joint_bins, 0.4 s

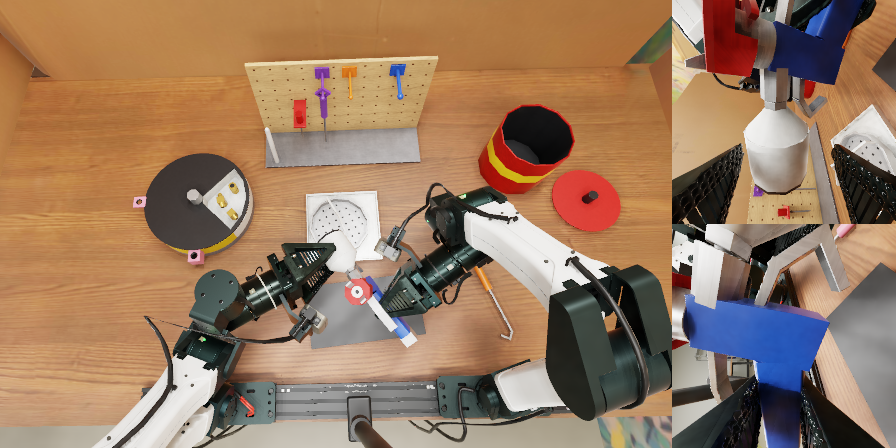R joints 17 97 56 -79 -63 -52, 147 -47 152, -49 78 -39, 45 -16 -88, 28. L joints -21 58 8 40 40 88, 225 45 182, 47 -87 -12, -18 4 -98, 76. Camera 68 26 801, 34 0 -94, -3 -100 -1

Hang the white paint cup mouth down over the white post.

128 128 128 128 128 128 0 119 145 133 141 119 128 198
